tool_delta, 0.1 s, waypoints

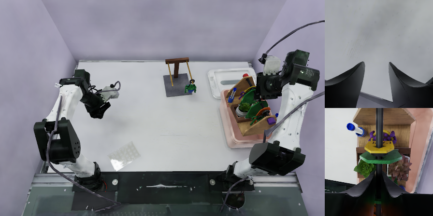R 384 659 454, -12 85 52, 99 5 14, 10. L -301 826 474, 32 93 17, 49 -1 -87, 45. Camera 948, 0 86 52, 100 0 0

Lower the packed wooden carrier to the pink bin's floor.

R512524491489512504490 L500501500500500500501
